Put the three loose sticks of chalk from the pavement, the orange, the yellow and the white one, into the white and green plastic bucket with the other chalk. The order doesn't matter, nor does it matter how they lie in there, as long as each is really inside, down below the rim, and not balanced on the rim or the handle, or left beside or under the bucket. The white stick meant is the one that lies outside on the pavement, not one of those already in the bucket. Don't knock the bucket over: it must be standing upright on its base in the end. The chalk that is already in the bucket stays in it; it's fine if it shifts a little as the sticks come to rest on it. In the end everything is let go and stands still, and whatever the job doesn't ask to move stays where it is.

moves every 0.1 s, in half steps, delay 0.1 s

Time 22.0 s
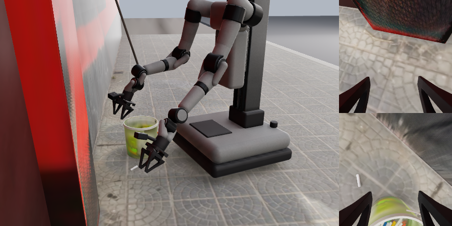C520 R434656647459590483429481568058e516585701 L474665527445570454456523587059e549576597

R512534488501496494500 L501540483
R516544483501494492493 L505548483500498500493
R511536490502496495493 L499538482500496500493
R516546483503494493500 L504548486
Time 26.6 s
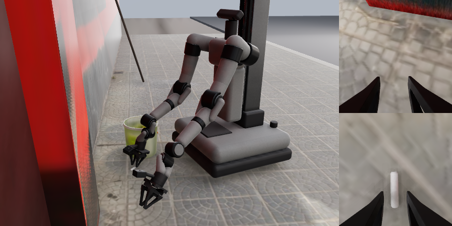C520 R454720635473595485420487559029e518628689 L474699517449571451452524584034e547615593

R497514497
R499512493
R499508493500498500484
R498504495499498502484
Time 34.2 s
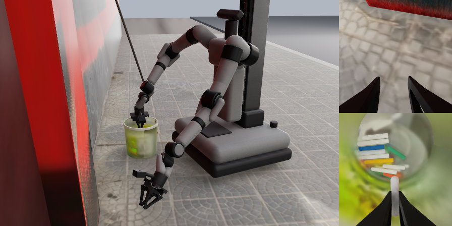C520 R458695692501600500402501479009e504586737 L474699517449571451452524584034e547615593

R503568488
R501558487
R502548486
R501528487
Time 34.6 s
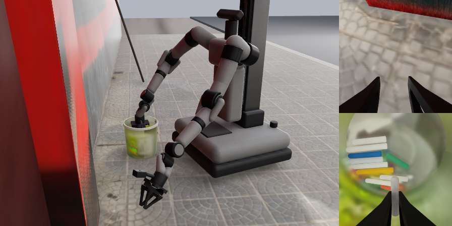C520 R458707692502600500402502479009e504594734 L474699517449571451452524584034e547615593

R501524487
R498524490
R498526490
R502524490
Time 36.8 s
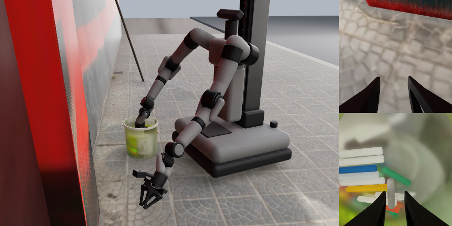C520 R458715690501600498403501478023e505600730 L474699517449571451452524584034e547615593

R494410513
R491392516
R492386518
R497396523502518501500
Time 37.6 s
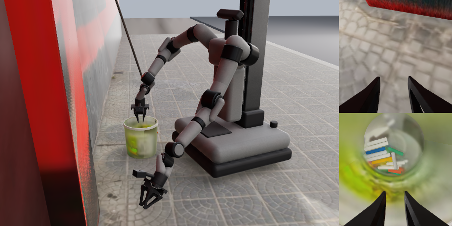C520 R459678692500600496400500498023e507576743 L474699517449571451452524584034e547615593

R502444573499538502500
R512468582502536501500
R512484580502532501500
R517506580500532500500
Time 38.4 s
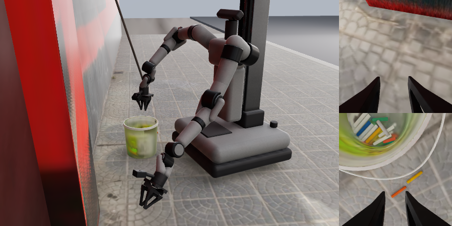C520 R461671717495600494410498544026e516564753 L474699517449571451452524584034e547615593

R514544563498532499500
R511550558498532499500
R511550558500532500500
R512554551498530499500
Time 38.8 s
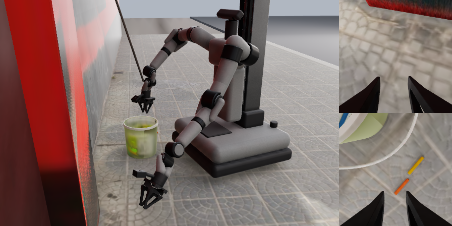C520 R463680729493600494422498563027e516567754 L474699517449571451452524584034e547615593

R513558545496530500500
R512562538497530501505
R513564534498530499505
R511564529496530498500
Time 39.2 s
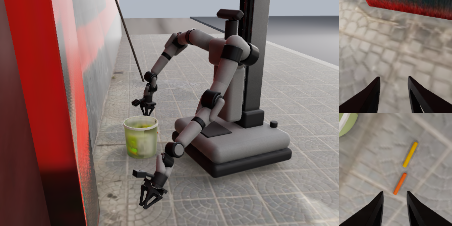C520 R464691739490599495438498578030e516573754 L474699517449571451452524584034e547615593

R510564531496530500500
R509542515498518499500
R512538512499516497500
R505540513496520500500
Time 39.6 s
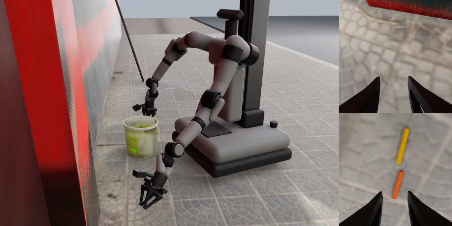C520 R465701744489599495452499588031e515581753 L474699517449571451452524584034e547615593

R503542517497520501500
R512530512499510497500
R507524503498508499500
R500520504497510501500
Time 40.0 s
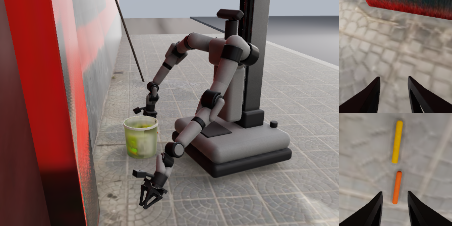C520 R466707747489599495460500592031e515586752 L474699517449571451452524584034e547615593

R499520506498512499500
R506522505499510497500
R507520503498508499500
R507518503498506499500
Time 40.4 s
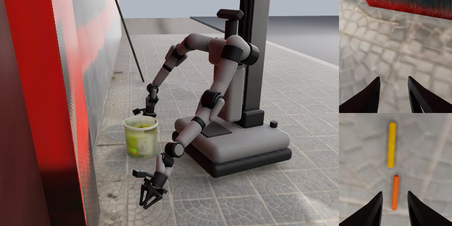C520 R465710748487599495467500594031e515589751 L474699517449571451452524584034e547615593

R504516506498508499500
R503516503498508499500
R502510501
R503506497
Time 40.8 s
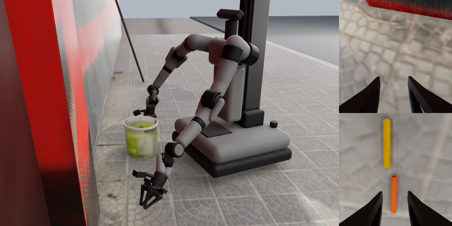C520 R466713749487599495470501596031e515591751 L474699517449571451452524584034e547615593

hold
hold
R518512504500504500500
R534520507
R543522512501504498500
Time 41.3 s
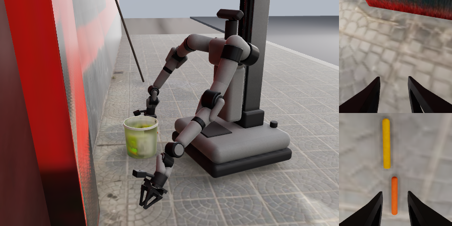C520 R466714749486599495472501596031e516592751 L474699517449571451452524584034e547615593

R532514512
R510514507
R501518503
R503520499
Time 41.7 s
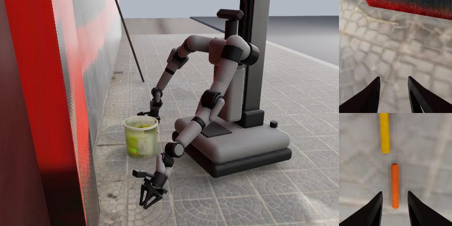C520 R472717750487599496474501597031e517593751 L474699517449571451452524584034e547615593

R504520500
R503520499
R501518498
R503518497
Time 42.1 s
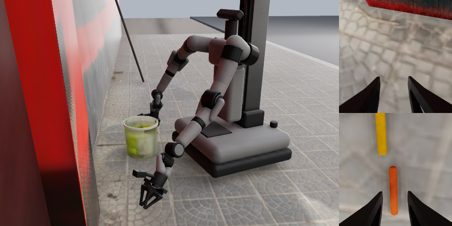C520 R472720751487599496474500597031e517596750 L474699517449571451452524584034e547615593

R503516497
R503510499498500499468
R502504496498500499468
R500502500500500500483
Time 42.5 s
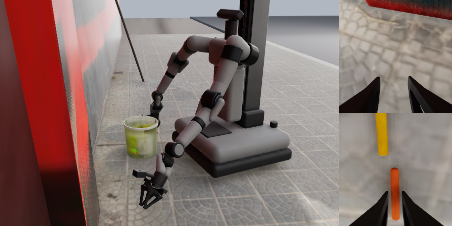C520 R472722750487599496475501597013e517598749 L474699517449571451452524584034e547615593

R501502498500498500492
R501502498498498499492
R502502501500500500492
hold
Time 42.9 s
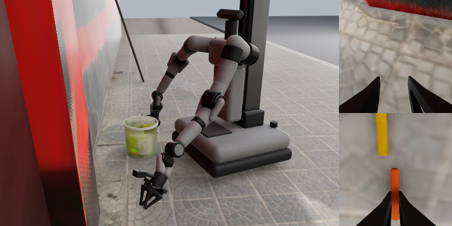C520 R472722750487599496474501597008e517597749 L474699517449571451452524584034e547615593

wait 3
R499468493501490498492
R498436486501480498492
R487400481504474500492
R480382482507470499492
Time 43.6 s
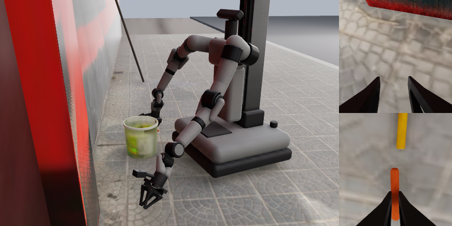C520 R474715746489599493465503594008e517591752 L474699517449571451452524584034e547615593

R479380473507468499492
R485386469508468497492
R489392460506468496492
R486392452503468497492
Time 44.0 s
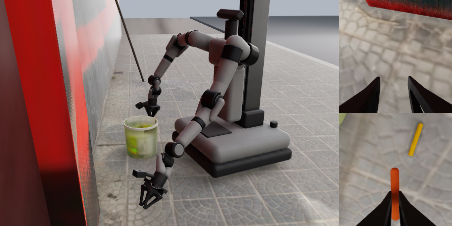C520 R471692739492600495445500584008e517572754 L474699517449571451452524584034e547615593

R484398443505468498492
R485404436505468498492
R486420428503468497492
R483432429503472497492
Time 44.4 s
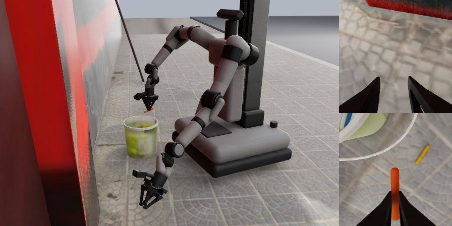C520 R469673726496600495427500568008e518562754 L474699517449571451452524584034e547615593

R483452429503476497492
R486466424501478498492
R490482425503478497492
R489490427503478497492
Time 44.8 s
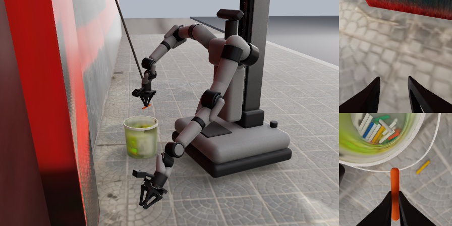C520 R466664713498600497417500556008e516562752 L474699517449571451452524584034e547615593

R489498427501480498492
R490504439501484498492e475542482
R493506453501488498492e479540484
R502510475501492498492
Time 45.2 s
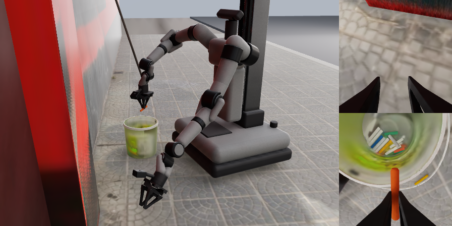C520 R462662700498600498411499545008e510568748 L474699517449571451452524584034e547615593

R511514481502494496492
R502512481503494497492
R501512478502492496492
R500510485501494498492
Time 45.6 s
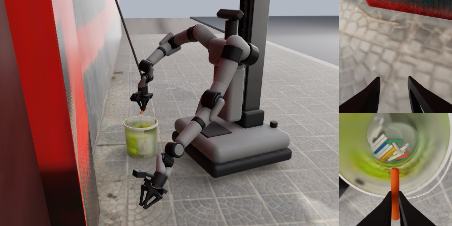C520 R463664694500600497408501540008e508572746 L474699517449571451452524584034e547615593

R498506490
R496506489503496499492
R496508489
R499506488503496499492
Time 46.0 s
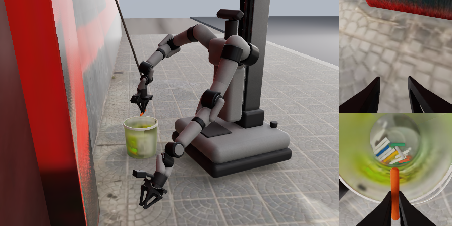C520 R462666691500600497407501537008e507574744 L474699517449571451452524584034e547615593

R499504493
hold
R499502506
R500502504
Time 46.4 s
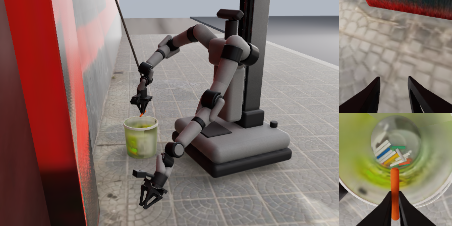C520 R462666689501600497406501535008e506575743 L474699517449571451452524584034e547615593

R500502504
hold
hold
hold
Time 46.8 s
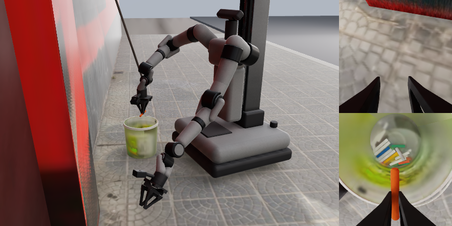C520 R462666690501600498406501535008e506576743 L474699517449571451452524584034e547615593

R502530501
R502558501
R506576501
R508578497
R502572495
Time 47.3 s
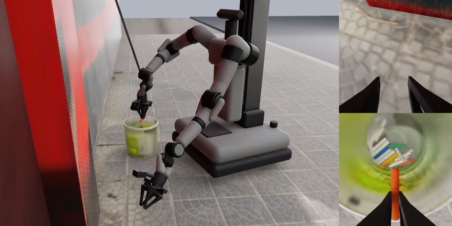C520 R462676691501600499407501536008e505581741 L474699517449571451452524584034e547615593

R502572495
R502574495
R502574495
R503574493
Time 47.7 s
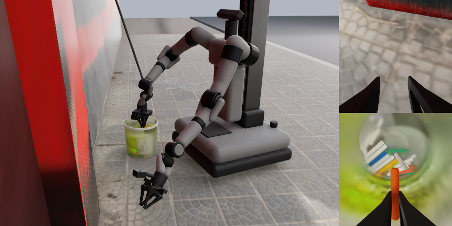C520 R462690691501600500407501536008e505590738 L474699517449571451452524584034e547615593

R504574491
R506546492
R506540492
R498542495
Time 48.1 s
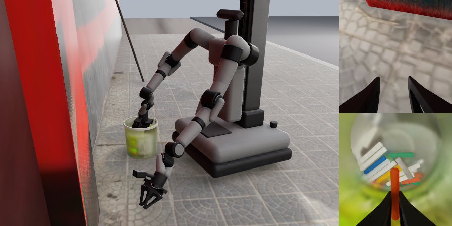C520 R463702692501600500407501536008e506597735 L474699517449571451452524584034e547615593

R497542492
R505528494
R501524492
R496524494
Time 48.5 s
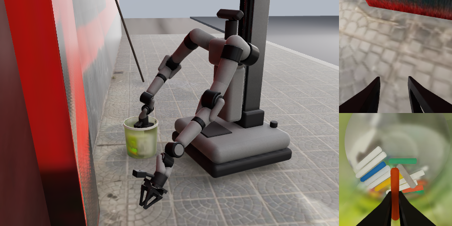C520 R463708691501600500407501535008e506601732 L474699517449571451452524584034e547615593

R496522494
R503522493
R501520494
R499518493
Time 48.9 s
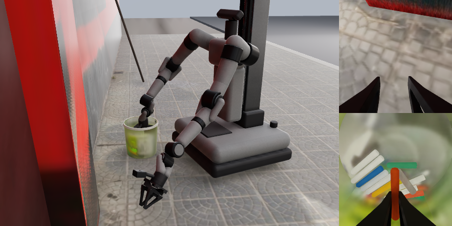C520 R463712691501600500407501535008e506603731 L474699517449571451452524584034e547615593

R498518495
R499516493
R501510494499500502516
R499506493499500502516
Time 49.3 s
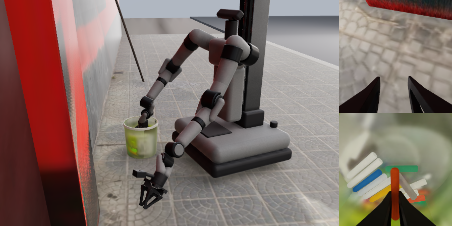C520 R463714691501600500407501536009e506605729 L474699517449571451452524584034e547615593

R498504495497500501513
R497502497
hold
hold
